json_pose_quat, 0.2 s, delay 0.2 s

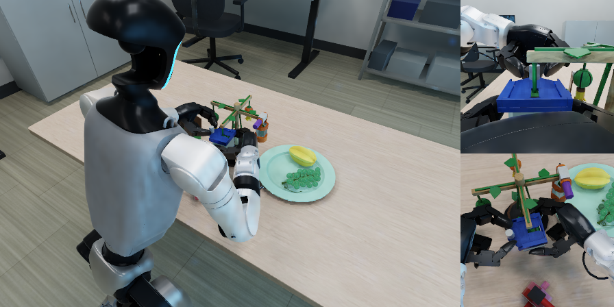R 265 42 130, -21 98 -3, 98 21 0, 63, tips -37 45 134, -40 118 127, -59 42 53. L 254 78 156, 21 -95 -23, 98 22 -1, 25, tips 25 67 118, 25 100 120, 54 44 49. Camera -220 -413 694, 55 48 -68, 66 -75 0
{"right": {"position": [0.265, 0.042, 0.130], "rotation": [0.542, -0.451, -0.557, -0.440], "gripper": 0.063, "thumb": [-0.037, 0.045, 0.134], "index": [-0.040, 0.118, 0.127], "middle": [-0.059, 0.042, 0.053]}, "left": {"position": [0.254, 0.078, 0.156], "rotation": [0.482, 0.488, 0.614, -0.390], "gripper": 0.025, "thumb": [0.025, 0.067, 0.118], "index": [0.025, 0.100, 0.120], "middle": [0.054, 0.044, 0.049]}}

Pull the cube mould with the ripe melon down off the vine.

{"right": {"position": [0.265, 0.042, 0.129], "rotation": [0.544, -0.448, -0.560, -0.435], "gripper": 0.069, "index": [-0.040, 0.117, 0.127]}, "left": {"position": [0.254, 0.077, 0.156], "gripper": 0.031, "thumb": [0.025, 0.068, 0.118]}}
